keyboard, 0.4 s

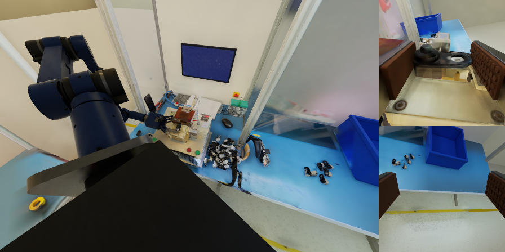R 614 54 -158, 54 63 56, 84 -38 -39, 75. L -65 536 489, 96 10 -26, -27 17 -95, 52. Base. Head 45 47. Camera 753, 0 73 68, 100 0 0

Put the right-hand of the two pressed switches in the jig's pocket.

L> f4 w2 x10
